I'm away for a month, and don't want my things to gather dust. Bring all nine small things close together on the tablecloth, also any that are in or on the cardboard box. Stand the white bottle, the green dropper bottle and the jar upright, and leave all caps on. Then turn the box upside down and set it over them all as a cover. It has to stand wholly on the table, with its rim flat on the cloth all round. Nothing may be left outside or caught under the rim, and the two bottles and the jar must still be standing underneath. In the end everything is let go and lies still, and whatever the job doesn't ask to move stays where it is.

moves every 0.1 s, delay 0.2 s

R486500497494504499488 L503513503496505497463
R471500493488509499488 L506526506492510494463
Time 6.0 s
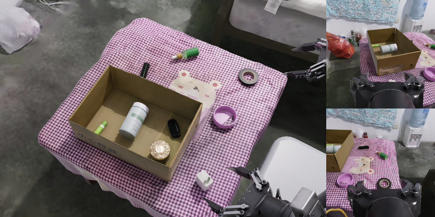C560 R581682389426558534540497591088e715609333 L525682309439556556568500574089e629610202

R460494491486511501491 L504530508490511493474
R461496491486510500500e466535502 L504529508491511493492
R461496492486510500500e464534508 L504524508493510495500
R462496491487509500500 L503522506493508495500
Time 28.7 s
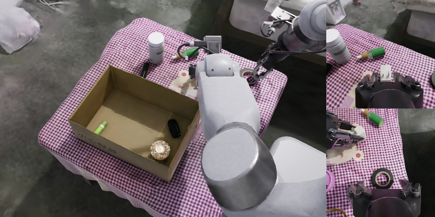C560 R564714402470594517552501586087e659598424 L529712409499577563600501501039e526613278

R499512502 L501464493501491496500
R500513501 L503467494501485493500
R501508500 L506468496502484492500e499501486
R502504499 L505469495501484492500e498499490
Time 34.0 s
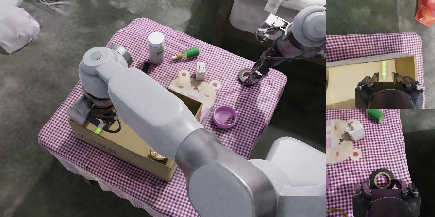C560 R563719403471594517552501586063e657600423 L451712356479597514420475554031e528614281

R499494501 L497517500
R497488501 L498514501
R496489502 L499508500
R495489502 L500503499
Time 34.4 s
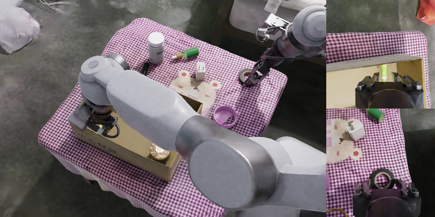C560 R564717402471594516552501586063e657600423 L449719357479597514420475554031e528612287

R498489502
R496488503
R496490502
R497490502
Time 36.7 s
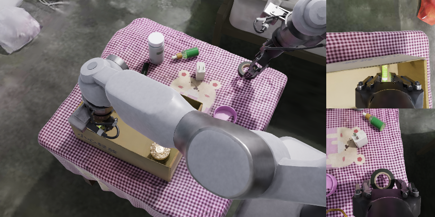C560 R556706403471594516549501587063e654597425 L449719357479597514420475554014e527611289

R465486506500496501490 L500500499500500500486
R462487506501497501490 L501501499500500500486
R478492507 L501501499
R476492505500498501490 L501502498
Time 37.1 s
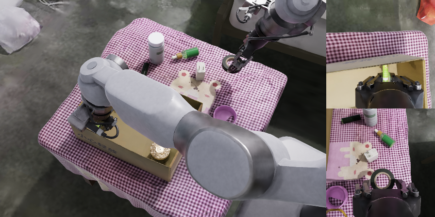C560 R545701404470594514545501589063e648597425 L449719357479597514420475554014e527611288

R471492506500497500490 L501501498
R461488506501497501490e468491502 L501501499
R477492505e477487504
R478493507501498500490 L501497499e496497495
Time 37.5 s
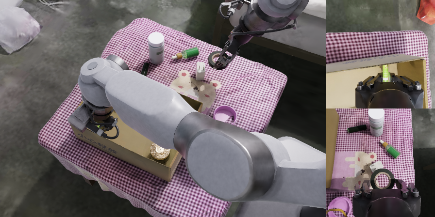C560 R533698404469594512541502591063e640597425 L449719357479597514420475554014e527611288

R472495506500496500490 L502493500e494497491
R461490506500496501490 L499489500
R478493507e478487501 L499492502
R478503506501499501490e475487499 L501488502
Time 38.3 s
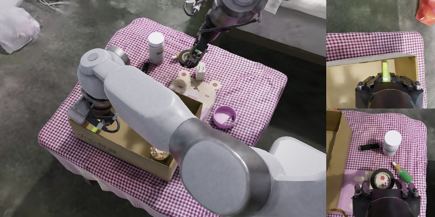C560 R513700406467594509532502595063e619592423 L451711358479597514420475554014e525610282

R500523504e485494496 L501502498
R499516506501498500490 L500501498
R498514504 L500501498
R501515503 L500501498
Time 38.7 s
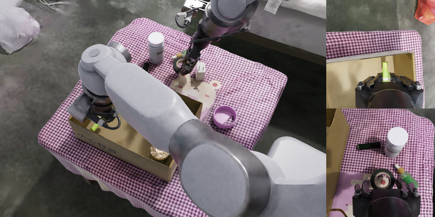C560 R511709406467594508529502596063e613593420 L451711358479597514420475554014e524610281

R501513501e491497497 L500501498
R500510502e490494498 L500501498
R498506504 L500501498
R499505503 L500501498
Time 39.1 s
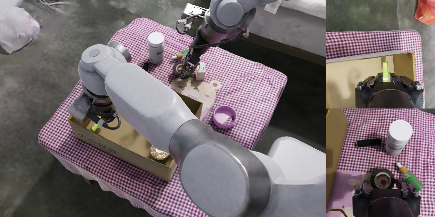C560 R511715406468594508529502596063e611594419 L451711358479597514420475554014e524610281

R499506501
R500507501
R500507501e492495498
R500504501e493494499
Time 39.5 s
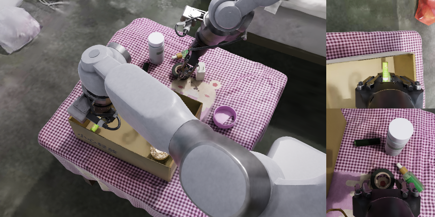C560 R511717407468594508529501596063e609593418 L451711358479597514420475554014e524610281

R499500502
hold
hold
hold
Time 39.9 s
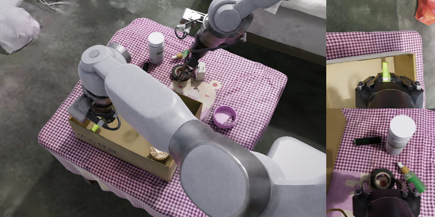C560 R511718407467594509529501596063e607593417 L451711358479597514420475554014e524610280

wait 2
R501500501500499500514 L500485500500502500490
R501500501500499500514 L500470500500503500490
R501499501500500500511 L498461503501504501490
L498473506501503501490
Re494493500 L503474508501503501490
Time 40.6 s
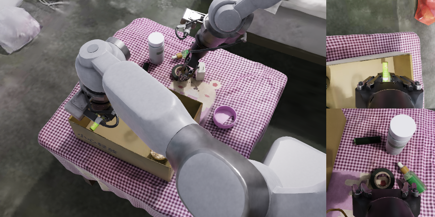C560 R511719407467594508528501596075e607592417 L452701357480597514422476557014e522609276

Re493492500 L509470508500504500490
R497498499 L509463511501504501490
R501487502 L516472517501504501490
R504475508500499500500 L525482520501505501490
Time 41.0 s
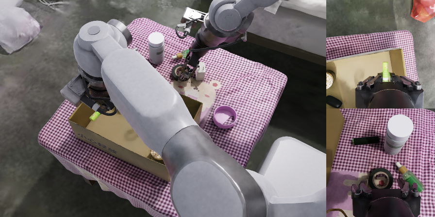C560 R511719407468594509528501596075e607589419 L455691359481597515424476560014e520607273

R505469512 L531488522501505500490
R502481504 L519494514500503500490
R500491501499494497500e493485502 L519498514500503500490
R501494502499490494500e485481498 L526499517500503500490e500499503
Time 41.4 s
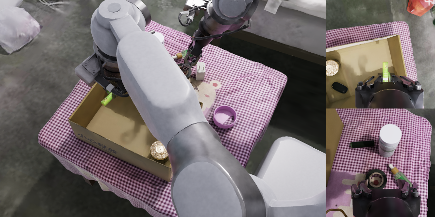C560 R514710411469595508526501597075e608583422 L465686366482597516427476564014e520607273

R497491511501490495500 L534500523501505500490e500499505
R499495508501494497500 L520498515501504501490
R500496506501494496500 L519497515501503500490
R501496506500491495500e481481494 L525498518500503500490
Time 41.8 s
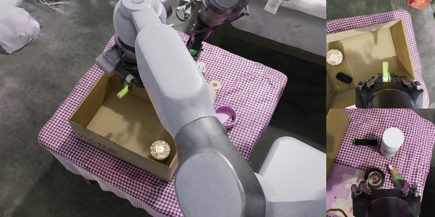C560 R514708413474596505515499599075e604578421 L474687372482597517430475567014e521607274

R498493509500490495500e477477491 L533500523500505500490
R499494511502494497500 L522500515500503500490
R499496509501494497500 L521500513500503500490
R501498506500490494500e480487488 L526500517500503500490
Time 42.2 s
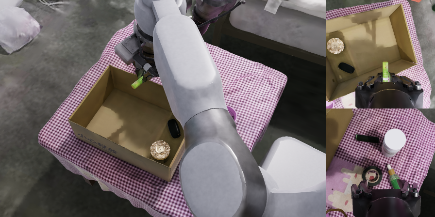C560 R514706415480598502504498600075e598572418 L484686378483597518433475570014e522608278

R498495511501490494500e475484484 L534500522501505500490e502499513
R497494510501494497500 L522500514501503500490e499496507
R501497511501494497500 L518503513500503500490
R502498508500491494500 L523507518500504500490
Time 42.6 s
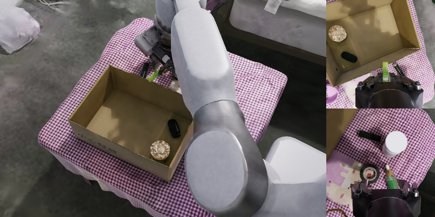C560 R515706418487599500491499600075e591568414 L494687384484597519436475572014e523609281

R499496510501490494500e478494481 L530511521500504500490
R497495513501490495500e479495480 L522523513500504500490
R499495514501489494500 L514532508500504500490
R499496514501490494500 L510536504499503500490
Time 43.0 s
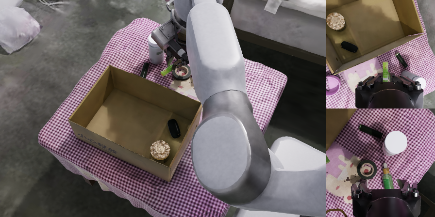C560 R517705420496600498476501597075e585567409 L504691391484597520440474576014e526610286

R499499507501495497500 L507536503499504499490
R499500503 L503535500500504499490
L500527497
L502522499499501500490
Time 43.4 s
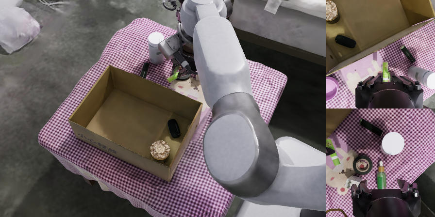C560 R516704424501600499468501595075e581568405 L506707392486597521444475579014e531615289

L502519502500502500490
L501518500
Re496497496 L500515498
Re496497495 L501511501
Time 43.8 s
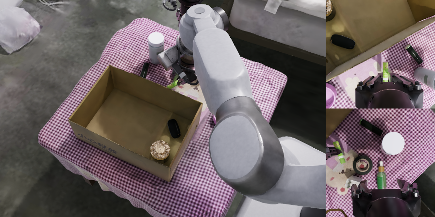C560 R517704423501600499468501595075e581568405 L506714392486597521446475580014e533617290

L501509501
L501508501
L501508501
L501508501
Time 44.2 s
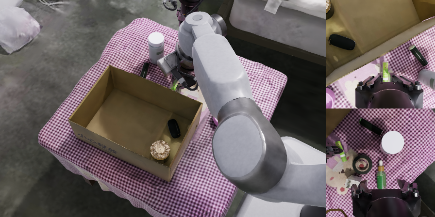C560 R517704424501600499468501595075e580567404 L506717392486597521446475580014e535618291

L501508500
L501505500
L502502501
L501500502
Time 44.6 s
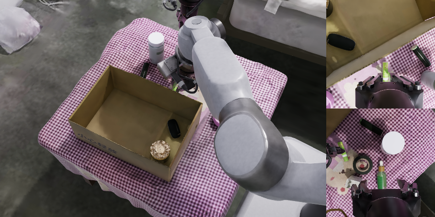C560 R517704423501600499468502595075e580567404 L506720392486597521446475580014e536618291

Le497496502
hold
hold
L498500500
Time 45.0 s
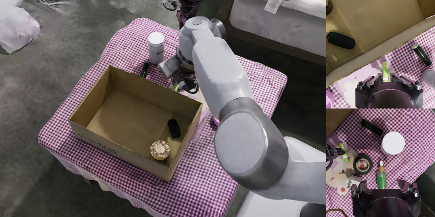C560 R517704423501600499468502595075e580567404 L507720392486597521446475580014e536618292

L498500500
hold
hold
hold
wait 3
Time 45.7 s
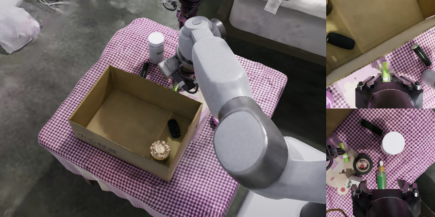C560 R517704423501600499468502595075e580568403 L506720392486597521446475580014e535618292

R500511500500499500470 L500500500500501500514
R500522500500498500470 L500500500500501500514
R502527501500498500479 L500500500500500500511
R501523503501499500495
R499516504 L501484500500501500500
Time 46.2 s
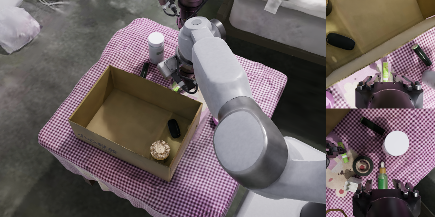C560 R517711422501600498466502594047e580574401 L506720392486597521446475580027e535617291

R499512501 L501469500
R500510503 L500463504501502500500
R501510502 L501470505501510501500
R501511502 L501476503500516501500
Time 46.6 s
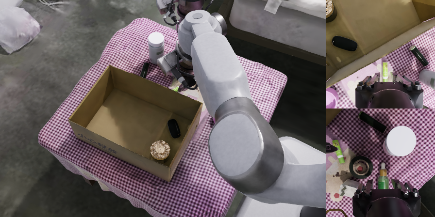C560 R516716423501600499465502594047e579581398 L506712391487597520447476581027e531615289

R500507502 L500479501499518501500
R500503502 L500479501499519502500
R500500502 L501479500499519502500
L501479500499518502500
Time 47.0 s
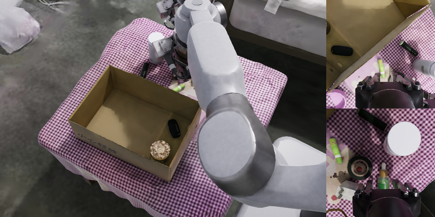C560 R517719423501600499466501594047e580585397 L507704392491597522469477592027e526610287

L499479498499518502500
L500480496499519501500
L499482493498518501500
L499482491498518502500
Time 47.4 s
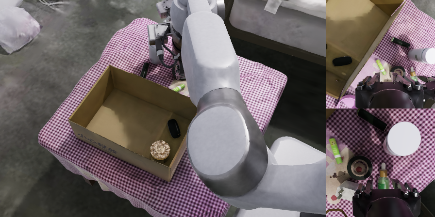C560 R517719423501600499465501594047e580585397 L507695390495598521499479598027e521604284

L499485489499519501500
L499487487499519501500
L498490485499518502500
L499492485499518502500
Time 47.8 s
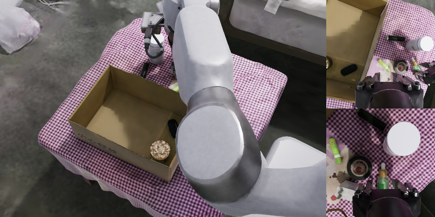C560 R517719423501600499465501594047e580585397 L507691386499598520522481596027e517600281

L498495483499518501500
L498496483499518501500
L497497482499518502500
L498498483499519502500
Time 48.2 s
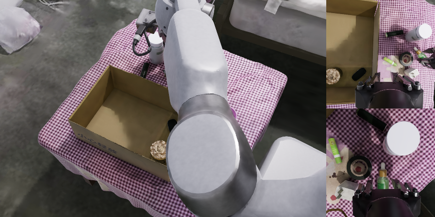C560 R517719423501600499465501594047e580585397 L507689379502598518547483587027e514595276

L498499482498519502500
L498499482498518502500e479439505
L495499481498518502500
L488499476497519504500
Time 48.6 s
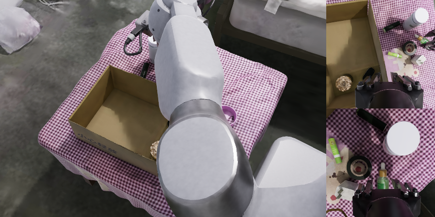C560 R517719423501600499465501594047e580585397 L509689373507598516568483571027e510584274

L491502475496519504500e498433528
L493503476496519504500
L494502484497512503500
L498503487498509501500e504482511
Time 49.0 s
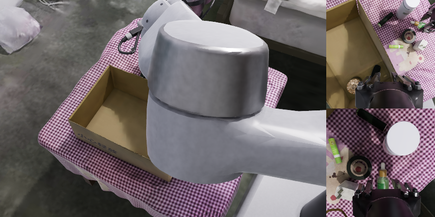C560 R517719423501600499465501594047e580585397 L506689365507599512585488551027e507559282

L501504490499511501500e504484512
L498504489498511502500
L501503492499508501500
L502503495499506500500
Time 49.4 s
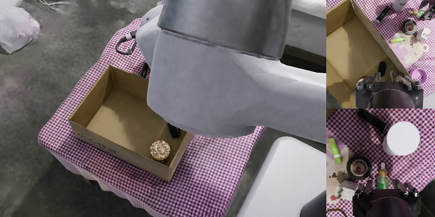C560 R517719423501600499465501594047e580585397 L505691361506599509592490539027e508552287

L502505496499507500500e506489516
L501506496499508500500e508488520
L497506494498508502500
L497504496499505501500
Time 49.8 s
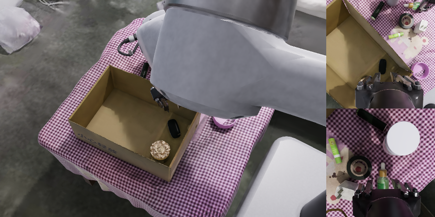C560 R517719423501600499465501594047e580585397 L506693359508599508595490529027e509550289

L501502499
Le503496506
L502501500e503496506
hold
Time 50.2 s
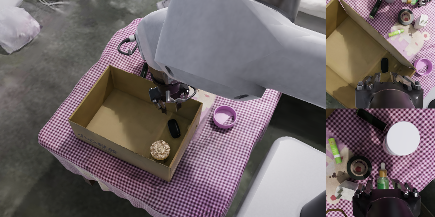C560 R517719423501600499465501594047e580585397 L505694358508599507596491526027e510549292

hold
hold
hold
R500500500500500500469 L502514502500500500519
R500500500500500500469 L503528503500499500519
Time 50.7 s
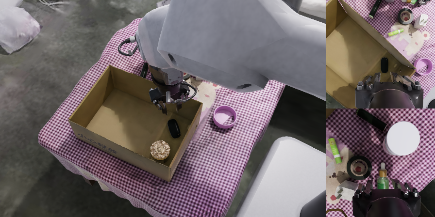C560 R517719423501600499465501594047e580585397 L505694358507600507596491525027e511550294

R500500500500500500479 L505537501499499500513
R500500500500500500487 L504537501
R500500500500500500486 L503534502500499500500
R500500500500500500486 L503530501
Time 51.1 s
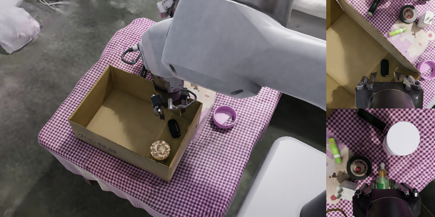C560 R517719423501600499465501594030e580585397 L506706360507600507596492527045e512557297

L502518500
R501494499 L502515500
R502489498 L501516501
R500490498 L503514499
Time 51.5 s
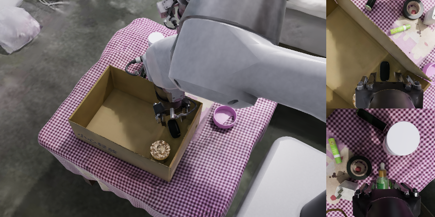C560 R517719423501600499465501594030e580583398 L506714360507600507596492528045e513565299

R501492496 L502509499
R502492496 L501506500
R501491498 L502506499
R501492498 L502505499
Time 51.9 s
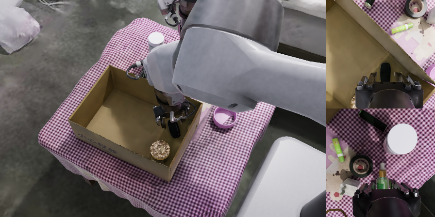C560 R517715423501600499465501594030e580578400 L507718360507600507596492528045e514568300

R501493497 L501505499
R501493498 L502505500
R501493498 L502506499
R501495499 L502504499
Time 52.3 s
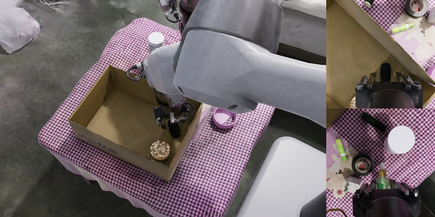C560 R518712422501600499465501594030e580574402 L507719361507600507596492528045e514570301

R499498498 L501502499
hold
L501502499
L501502499
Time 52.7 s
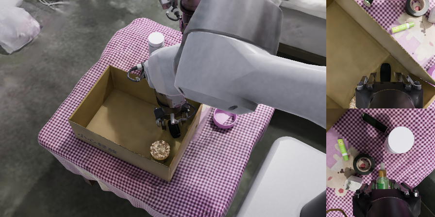C560 R518710422501600499465501594030e580572403 L507720360507600507596492528045e514570301

L502502499
L502502499
L502502499
L502502499
L502502499
L502502499
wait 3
R501493498499502508490 L500500500500500500471
R503487496498504516490 L500500500500500500471
R511485492497505517490 L500500500500500500480
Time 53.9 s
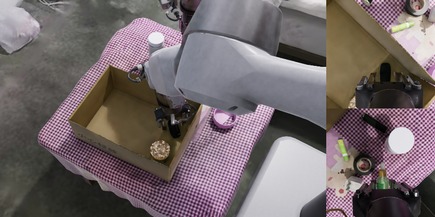C560 R516710422495600500466499594030e583569406 L507720360507600507596492527037e514571301

R512488483497504517490 L500500500500500500488
R512489480497504517490 L500500500500500500488
R513489482496505517490 L500500500500500500488
R513490482496504517490 L501494501
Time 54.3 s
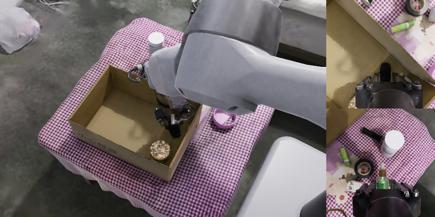C560 R519703420468595500475492596030e597560419 L507720360507600507596492527029e514570301

R513491484497504517490 L502487503
R513491483498505518490e539511518 L502477505
R514493483497505518490e538517515 L502472507
R515494482496505517490 L502481505e496488494
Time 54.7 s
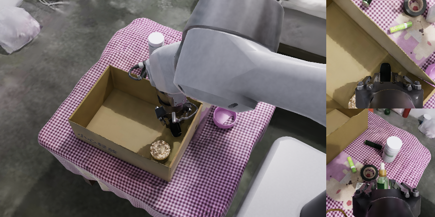C560 R522698416443582501484488598030e611560427 L508716361507600507596492527029e514568300

R513493485497505517490 L501492502e497496495
R513494484498505517490 L501498499
R515496485498505517490 L502499500
R515499484497505517490e523535500
